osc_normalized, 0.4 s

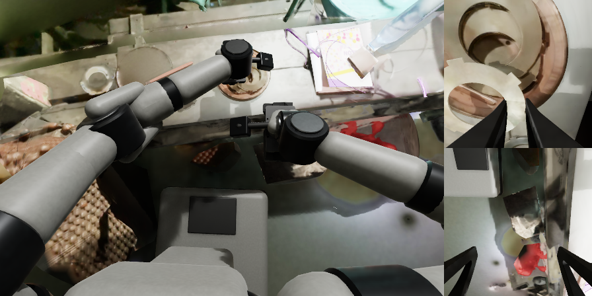R 297 -184 137, -1 1 -100, 100 -1 -1, 89. L 504 -80 45, 1 1 -100, -100 -8 -1, 20. Camera 145 -76 744, 20 3 -98, 1 -100 -3

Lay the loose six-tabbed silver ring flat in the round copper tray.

[0.000, 0.000, 0.000, 0.000, 0.000, 0.000, -0.98, -0.003, -0.078, -0.045, 0.001, -0.001, -0.006, 1.00]
